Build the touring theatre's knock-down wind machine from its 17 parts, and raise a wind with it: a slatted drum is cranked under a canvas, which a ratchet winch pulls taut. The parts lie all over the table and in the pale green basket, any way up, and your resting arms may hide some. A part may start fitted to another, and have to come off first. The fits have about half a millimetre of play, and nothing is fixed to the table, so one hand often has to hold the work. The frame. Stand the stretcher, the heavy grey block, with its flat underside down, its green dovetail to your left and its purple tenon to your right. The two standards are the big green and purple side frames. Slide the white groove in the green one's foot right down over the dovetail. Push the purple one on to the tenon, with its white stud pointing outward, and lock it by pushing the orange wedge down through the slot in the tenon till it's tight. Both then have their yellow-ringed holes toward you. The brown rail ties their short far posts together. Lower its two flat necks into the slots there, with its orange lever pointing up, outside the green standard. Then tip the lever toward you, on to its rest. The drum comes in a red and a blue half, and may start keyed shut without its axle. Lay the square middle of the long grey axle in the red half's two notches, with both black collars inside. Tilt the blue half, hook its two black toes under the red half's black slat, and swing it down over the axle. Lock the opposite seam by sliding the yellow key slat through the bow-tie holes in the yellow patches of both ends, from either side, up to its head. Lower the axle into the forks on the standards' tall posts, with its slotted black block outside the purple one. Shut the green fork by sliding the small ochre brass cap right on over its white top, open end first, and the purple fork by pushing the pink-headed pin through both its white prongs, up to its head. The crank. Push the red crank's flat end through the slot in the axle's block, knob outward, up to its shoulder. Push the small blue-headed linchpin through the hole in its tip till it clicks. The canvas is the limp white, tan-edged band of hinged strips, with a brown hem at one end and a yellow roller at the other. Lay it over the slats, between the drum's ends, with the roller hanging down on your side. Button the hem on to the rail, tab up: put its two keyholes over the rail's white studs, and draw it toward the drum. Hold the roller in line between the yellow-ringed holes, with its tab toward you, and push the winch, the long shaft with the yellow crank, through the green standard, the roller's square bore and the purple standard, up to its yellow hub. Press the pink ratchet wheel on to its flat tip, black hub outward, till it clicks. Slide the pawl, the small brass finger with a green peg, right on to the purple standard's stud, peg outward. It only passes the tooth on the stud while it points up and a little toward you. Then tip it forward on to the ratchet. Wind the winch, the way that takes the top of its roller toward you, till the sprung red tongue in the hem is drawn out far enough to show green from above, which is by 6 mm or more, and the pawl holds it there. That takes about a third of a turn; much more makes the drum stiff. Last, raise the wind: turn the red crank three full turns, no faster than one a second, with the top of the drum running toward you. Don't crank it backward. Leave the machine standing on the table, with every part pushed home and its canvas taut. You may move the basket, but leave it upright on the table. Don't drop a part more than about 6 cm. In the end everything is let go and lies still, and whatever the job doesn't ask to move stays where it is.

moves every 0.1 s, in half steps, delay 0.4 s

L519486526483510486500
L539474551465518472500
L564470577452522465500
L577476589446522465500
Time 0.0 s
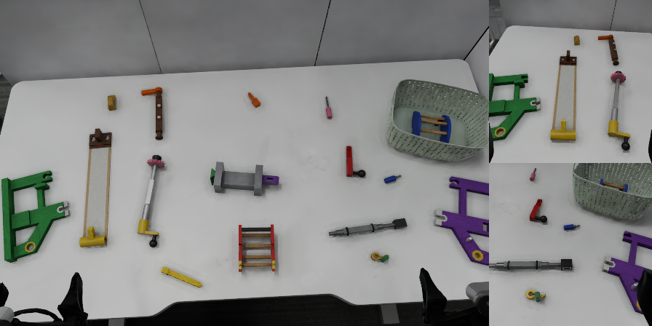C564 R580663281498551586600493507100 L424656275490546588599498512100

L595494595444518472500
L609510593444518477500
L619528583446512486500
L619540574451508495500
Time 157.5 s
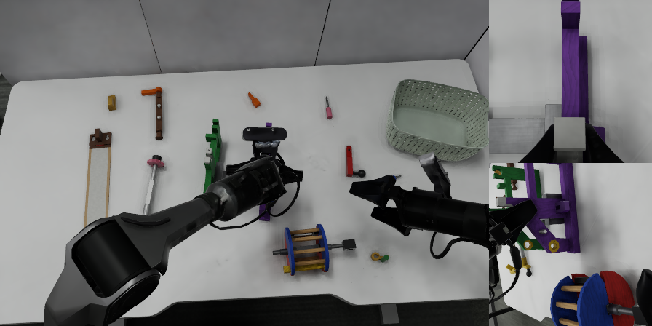C564 R554683316428557540556582484099 L509699340507586550599498490012

hold
R512506542509494479460 L500500500500500500514
R524510583518486456460 L502500499500500500513
R530502624530484440460 L500476484500500500509
R532492644537486436461 L503452466
R523476652543490439474 L503436455
R514464654545492442491 L505430448
R501446652549494450500 L497440447492506499540
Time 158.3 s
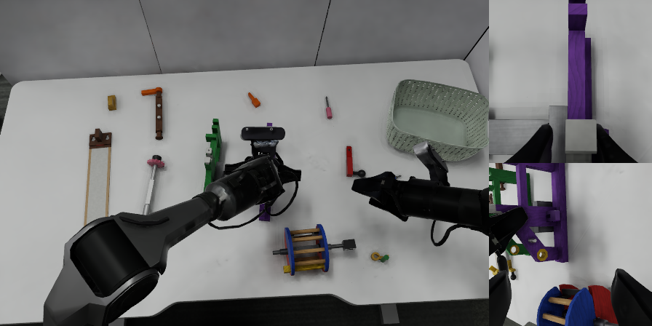C564 R555685323434564539566574491059 L508698340506586550600499490023

R492434650553494454500 L488452447487508500540
R478418643555494460500 L463476448480518501540
R467408636558494466500 L442494447472528501540
R455398626559496470500 L430506449469536498528
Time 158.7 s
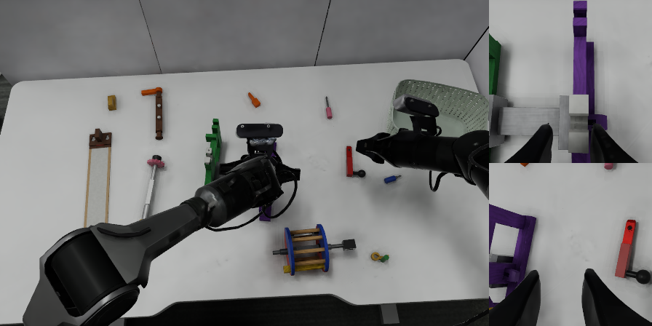C564 R558683347453574549587548511027 L506687336505586551600499491031

R447390617560496475500 L429508451469540492510
R438380603561496479500 L441502450477542485500
R431374594562496483500 L451496450482542479500
R430378576558496487500 L461490452491540474500
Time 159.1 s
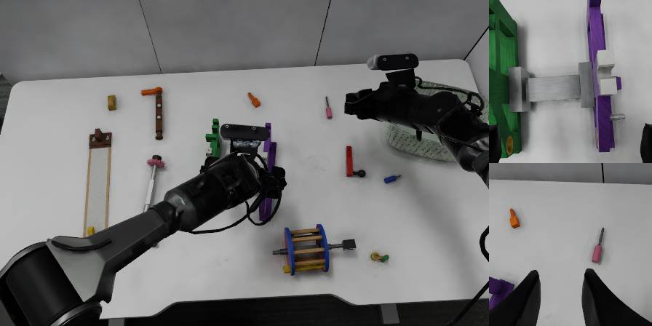C564 R553673369465566566594522527027 L496682328508591540598500481094

R433382560553496491500 L467484455496538471500
R418372549556494494500 L475480461507534468500
R403358547563492496500 L477476467513532465500
R409400539550492497500 L481474474521528466500
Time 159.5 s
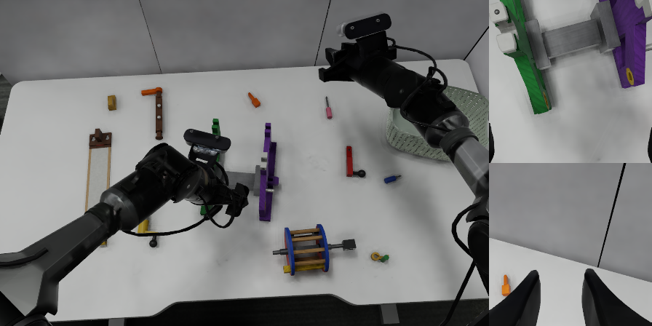C564 R542658386469548582593501536027 L482683320520595523592491461099

R424448528533492498500 L482470479527526467500
R449526523506494495500 L481468487535520470500
R461580523489496494500 L479466491541516470500
R465648517469494492500 L477466498547510475500
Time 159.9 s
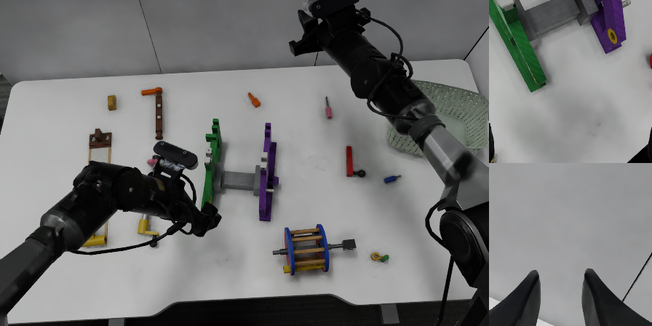C564 R525640396465523591591485539027 L474680312541589519578477442099

R458698510455492491500 L473466502551506480500
R466652503465492493500 L467466507555500487500
R476586500480496499500 L462468511559496492500
R479562497486498502500 L475476514540496495500
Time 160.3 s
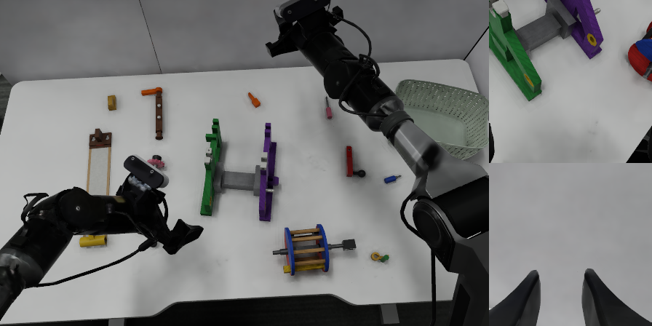C564 R518651399462527589589483543027 L469676309555579529569477431099

R478574495483496502500 L489484512520496496500
R475606487474496501500 L499490511506496495500
R475628480469494498500 L502494509
R477628473469494498500 L504494507
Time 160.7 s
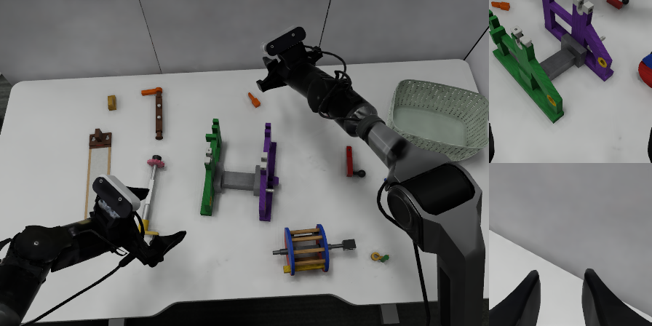C564 R514680398461549578586489550027 L463672308560563549566495425099

R478624469469494498500 L504494507
R482570482482496500500 L504496507
R486518496494498502500 L502496506
R489482509504500505500 L503498503
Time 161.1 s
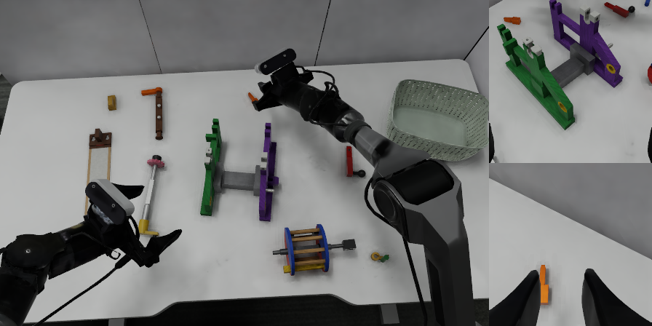C564 R511705393461565565584497554027 L462671309560560553567499426099

R492468515508502506500
R493470514508502503500
R495472512508502503500
R495474512508502503500
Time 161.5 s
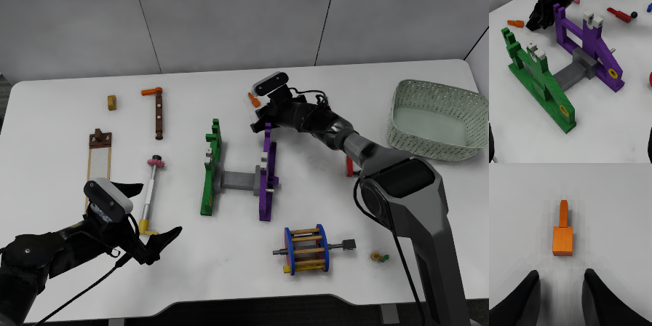C564 R510717388460572557583502556027 L462670310560559554568498427099

R495478510507502502500
R498482507
R498488504
R501496502
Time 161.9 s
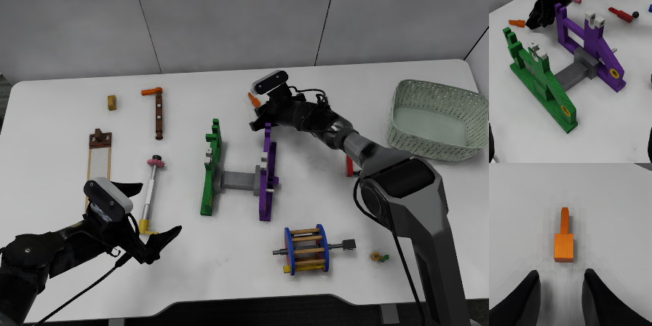C564 R510717389460571558583502555027 L462670310560559554568498427099

hold
hold
hold
R495508507499500498510
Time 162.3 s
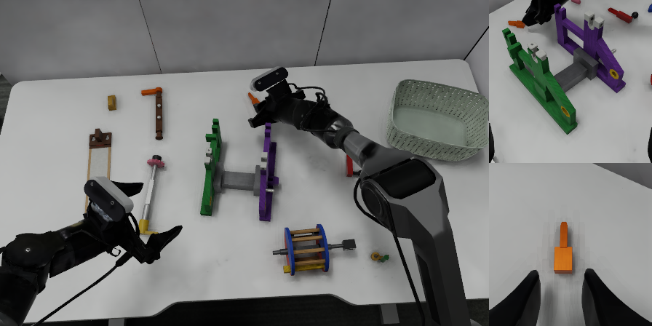C564 R509714390460569560584502555027 L462670310560559554568499427099

R490514513499500498510
R489520515497500500505
R488532508
R490538503493500498500
R493532498
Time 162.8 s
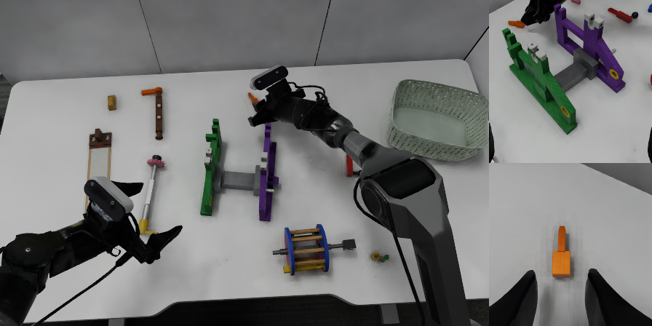C564 R509713391460568561584501554033 L462670310560559554568499427099

R494528500
R494528502
R493530504
R494528500
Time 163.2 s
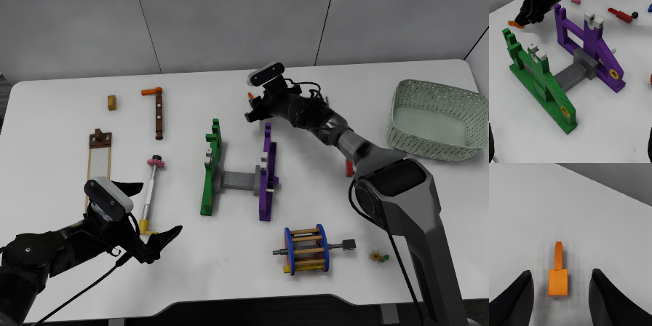C564 R507714394460568562584501554036 L462670310560559554568499427099

R498524494
R499520493
R499518493
R499518493
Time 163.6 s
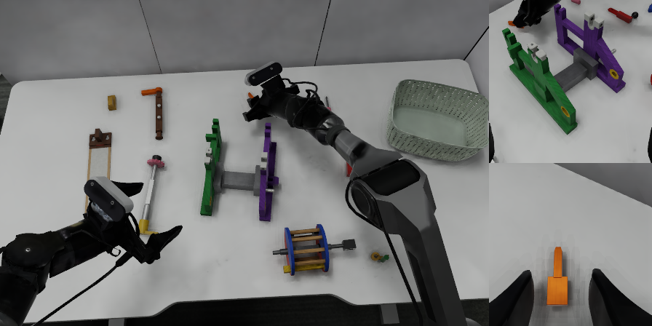C564 R506716396460568562584501554036 L462670310560559554568499427099

R499520493
R500516494496498498464
R499512496499498498464
R499504498500500500480
R500502500500500500488
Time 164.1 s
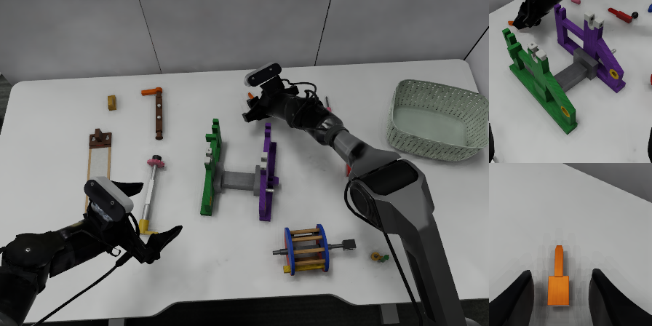C564 R506717395460569561584501554036 L462670310560559554568499427099

R500502500500500500488
R500502500500500500488
hold
hold
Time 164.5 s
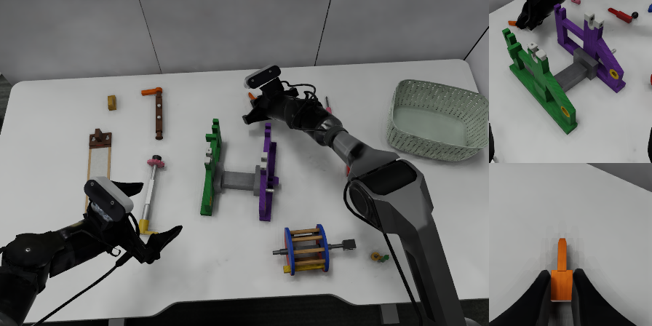C564 R506718395461570560584501554013 L462670310560559554568499427099

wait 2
R503474500498502501490 L529514528502516517500
R504448499 L558526555505532533500
R516444488485514513490 L587534570511542543500
R527440482474526522490 L598540571517542544500
R539448472464536531490 L611540558520542538500
R548464464455544536490 L617538550523540533500
R551472458452546539490 L623538536526538528500
R547472454450548540490 L626536526528536523500
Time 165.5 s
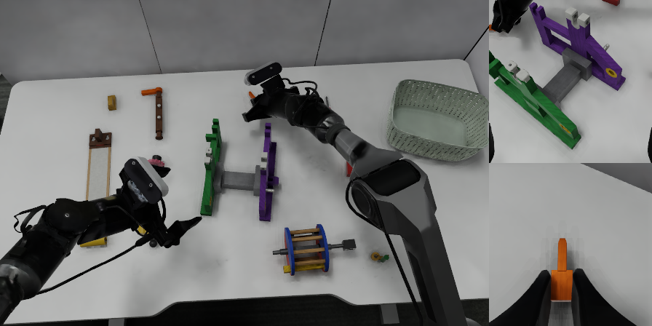C564 R506713393460572557586508550013 L476675320558569543548513413099

R544470449450548540490 L582522516519524516500
R541466446450548540490 L536508508511510506500
R538464443449550539490 L507498505
R535464443449550539490 L498496507
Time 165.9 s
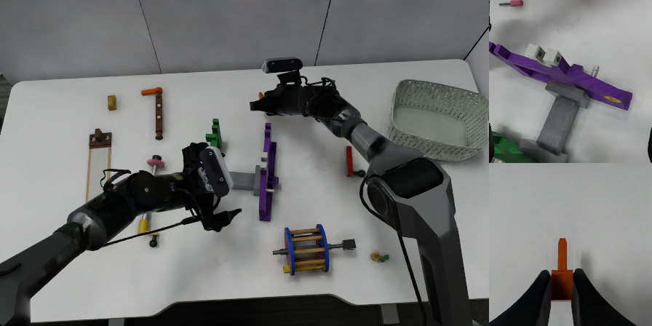C564 R512709387459577550591531526013 L494681326556573538526528408099

R533462440448548537490 L498496504
R530462437448548537490 L498496504
R528460434448548537490 L497498503
R526458432446548536490
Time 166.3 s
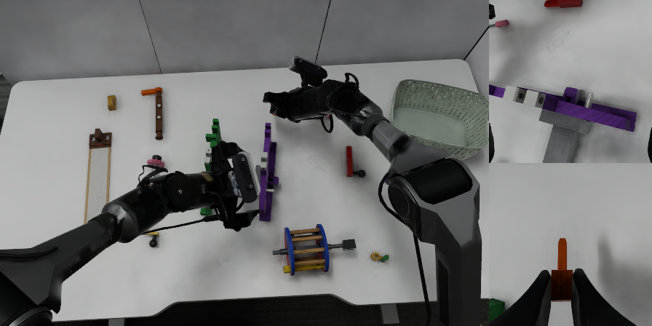C564 R518704378455581538583554485013 L502684327556574538517535408099

R522456431445548537490
R521456429445546537490
R518454429443546535490
R517452428443546535490
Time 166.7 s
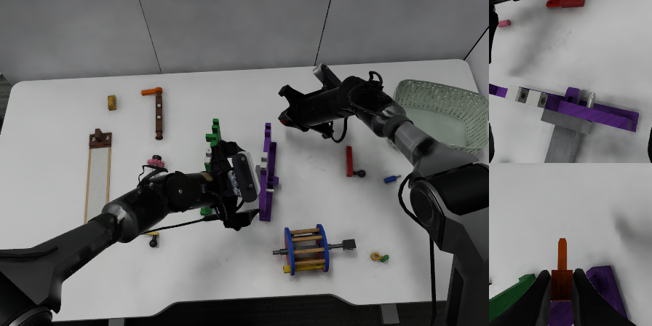C564 R521698369449581530566559453013 L502684327555574539517535408099

R514450424442544534490
R513450423441544535490
R511448424441542535490
R510446423441542535490
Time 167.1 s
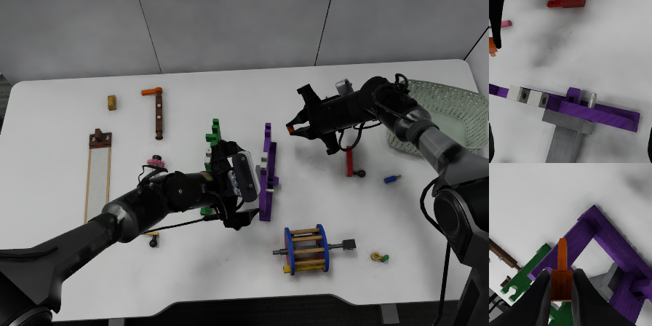C564 R525691358440578520536548420013 L502683328556574539517535408099

R498460430444536533490
R488474439448532532490
R463522460461522523490
R445560479476514515490
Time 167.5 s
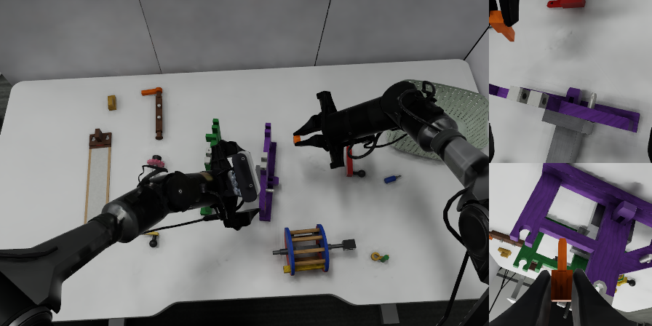C564 R526684348432572514510528404013 L502683328556574539517535408099

R437590491488508508490
R438610495491504502490
R459594496
R479574497
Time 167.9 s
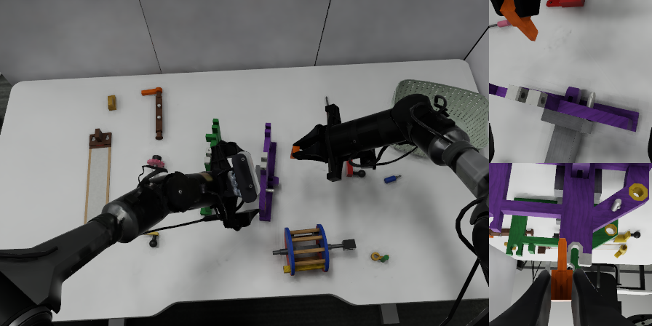C564 R523682340424564509492504400013 L502684327555574539517535408099

R492540497
R497518497
R496504493
R497502490
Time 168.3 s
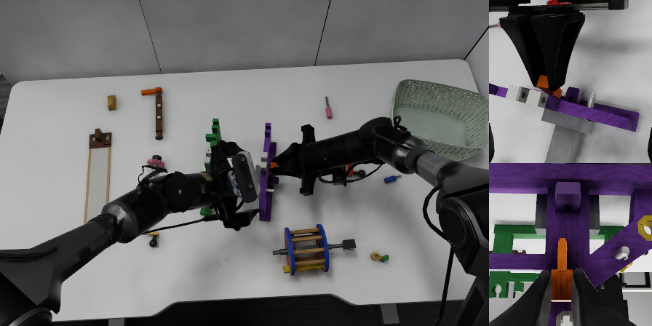C564 R514698340424564508490500401013 L502684327556574539517535408099

R498502491
R498502491
R498500491
R498500491
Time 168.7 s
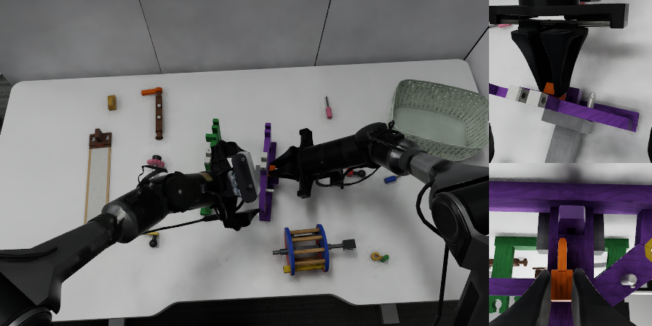C564 R514702340424564509489501401013 L502684327556574539517535408099

R496500493
R498500494
R496498495
R496498495
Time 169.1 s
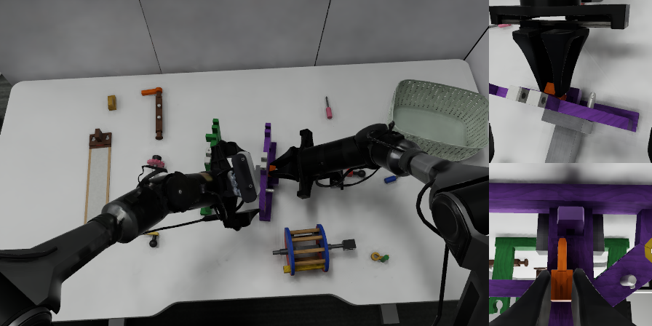C564 R514702340424564509488500401013 L502683327556574539517535408099

R497498497
R497498497
R497498497
hold
R497498497
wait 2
R497500497500498497490
R495500497499498493490
R496500498499500493490
R497498503
R498496507
R499494508
R498494510
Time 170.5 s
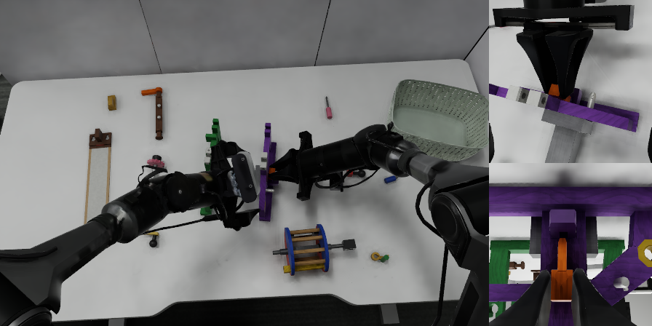C564 R513703339425566507489498401013 L502683327556574539517535408099

R499494508
R499494508
R499496508
R499496508
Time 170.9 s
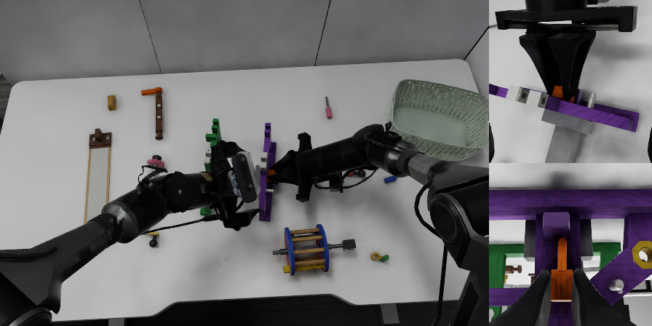C564 R513703338425566506489497401013 L502683327556574539517535408099

R499496508
R501496507
R501494507
R501496507
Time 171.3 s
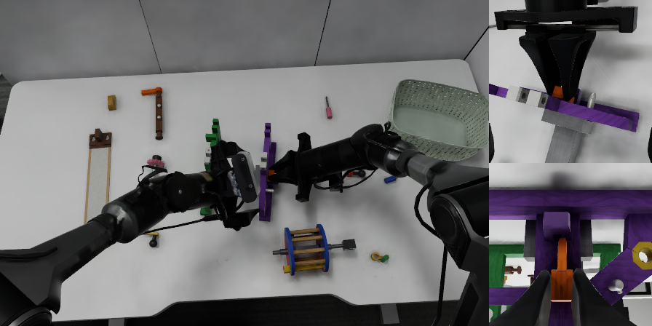C564 R513703338426567507489498401013 L502683327556574539517535408099

R501496507
R501496507
R501496507
R501496507
R501496507
R501496507
R501496507
R501496507
R501496504
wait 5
R500506500
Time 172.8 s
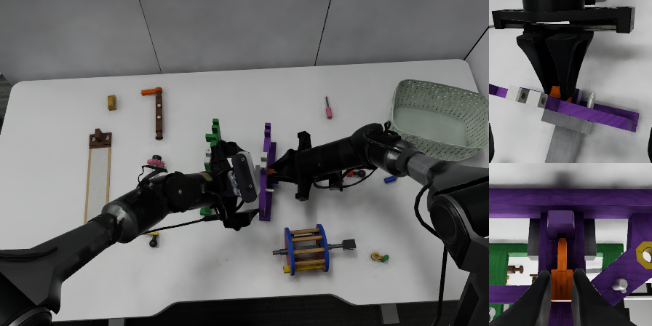C564 R513703339426567508489499401013 L502683327556574539517535408099

R499512498
R502516499
R502518499
R503522497
R503526497
R505530496
R506534495
R505536493
R503538492495500497490
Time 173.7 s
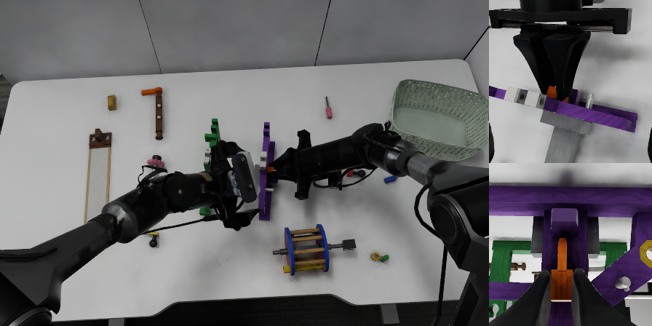C564 R513702340425566509489501401013 L502683327556574539517535408099

R504540489495500497490
R502542487493500495490
R504540486493498495490
R500500500500500500490
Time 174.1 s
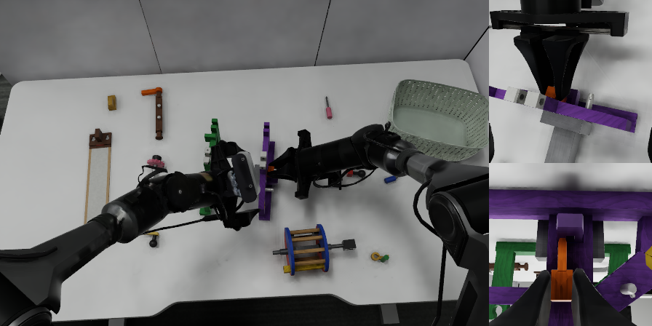C564 R513703341425565510488502401013 L502683327556574539517535408099

hold
R500506497
R502506499
R499498496497498497490
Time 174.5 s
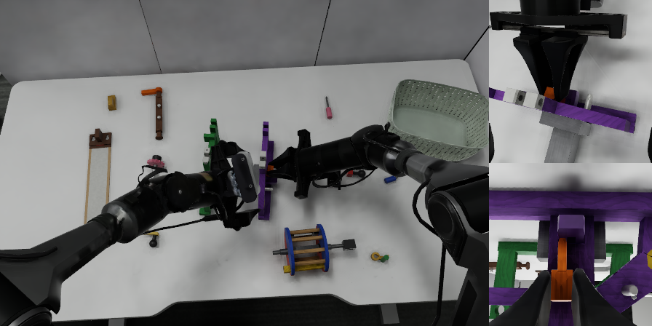C564 R513703341424565510488502401013 L502683327556574539517535408099

R499490493496496495490
R498494489495494494490
R498502486495492494490
R498508483493492495490
R498508483495494497490
R498510483494494500490
R498510483496494498490
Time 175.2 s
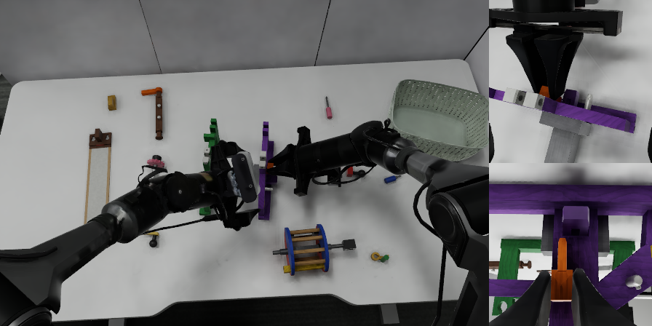C564 R513702342426566510488502401013 L502683327556574539517535408099

R498510483496494498490
R498510483496494498490
R498508486496494498490
R500508487
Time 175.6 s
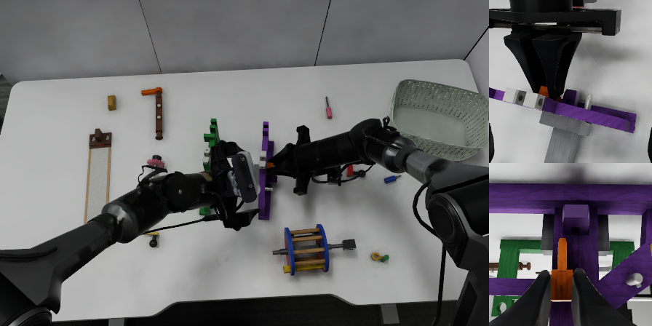C564 R513702342426567510488501401013 L502683327556574539517535408099

R501506492
R500506497
R500506497
R500504497
R502504499
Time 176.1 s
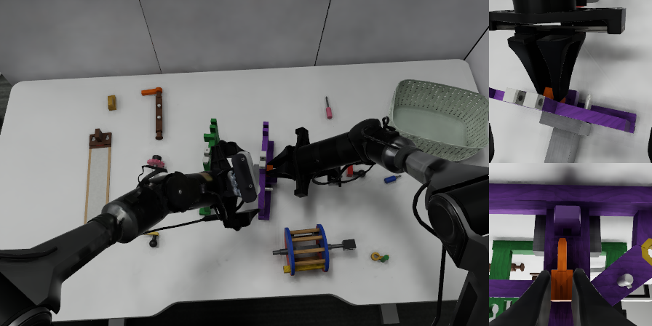C564 R512702340426567507491501400013 L502683327556574539517535408099

R502504499
R500504500
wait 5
R501504502501502502490
R503508503
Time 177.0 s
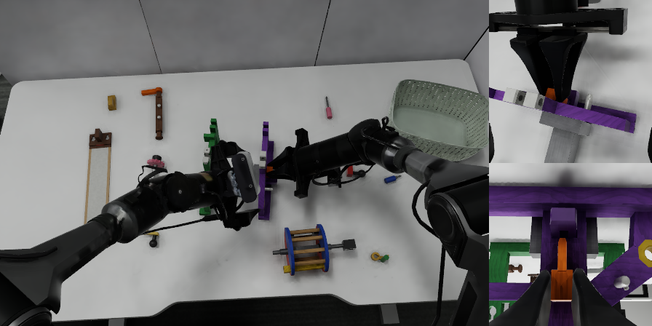C564 R512702340426567506491500400013 L502683327556574539517535408099

R504512502
R503514503
R503514503
R503514503
R504516505
R504518505
R504522505
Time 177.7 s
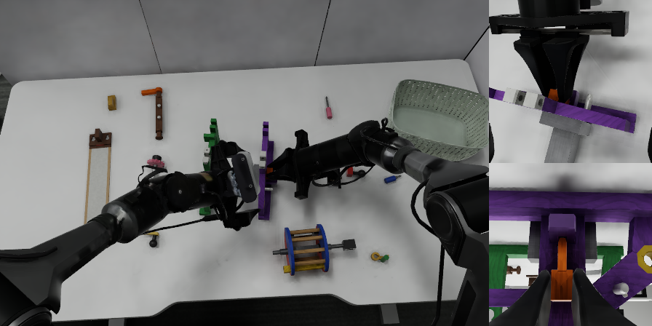C564 R512704340426567506492500400013 L502683327556574539517535408099

R504522505
R503520503
R503518503
R503516503
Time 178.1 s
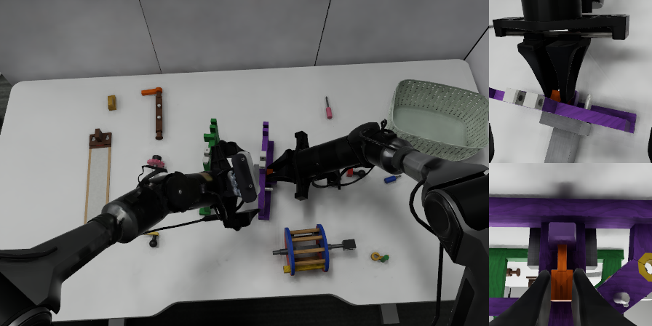C564 R513705340426567506492500400013 L502683327556574539517535408099

R500500500500500500490
hold
hold
hold
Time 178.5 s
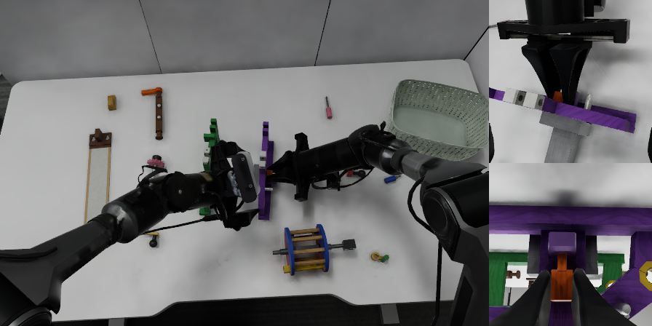C564 R513706340425566506492500400013 L502683327556574539517535408099

R502506499
R504512499500498497490
R509526492498498494490
R514542488495498491490
R518552484494498487490
R520562480493498485490
R523568478491498484490
R526574475491498484490
R524574476491498484490
R524572476491498484490
R524570479491498484490
R524570479491498484490
R514546488497500490490
R506522498499500496490
R501510502499502498490
R498500507501502502490
R498502504
R500504503
R500504503
R500504503
R500504503
R500504503
R500504503
R498504504
R500502503500502500514
R501500504500502500507
R505488503
R513470510
R513456510
R512442508
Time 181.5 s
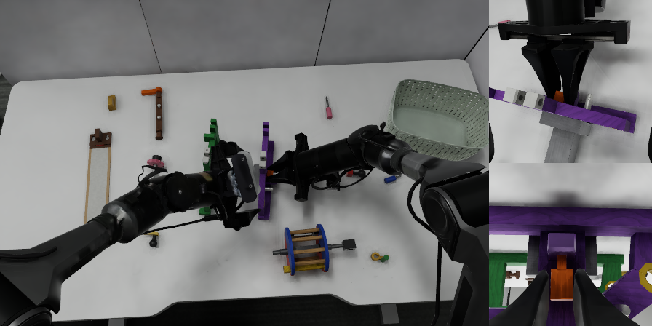C564 R512707339425566505493500400019 L502683327556574539517535408099

R511450509
R512464511506502500500
R505478512506502500480
R500484513506502500480
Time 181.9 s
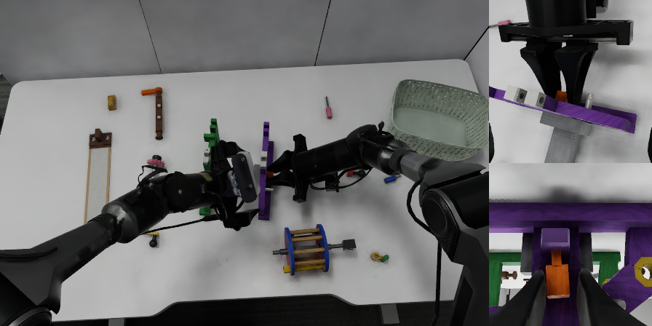C564 R512705339426567504492498400020 L502683327556574539517535408099

R501486510504502499494
R505486515504504499500
R506486513506504500500
R506488513506502500500
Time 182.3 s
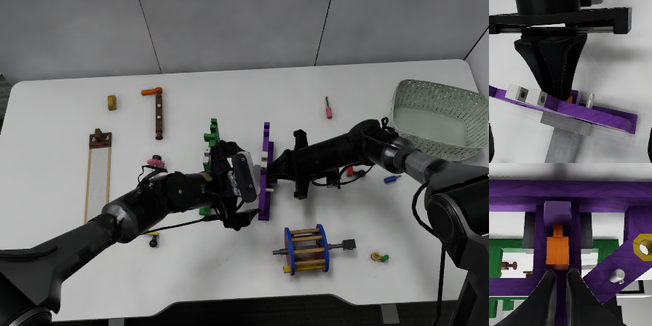C564 R511702338425566504493498400003 L502683327556574539517535408099

R506488513506502500500
R507486515506504500500
R506488513506504500500
R506488513
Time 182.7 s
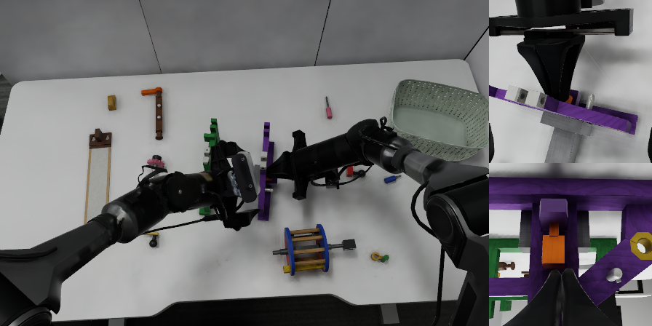C564 R511702338425566504493498400000 L502683327556574539517535408099

R505492512
R505494509
R504498507
R502500506
R503502503
hold
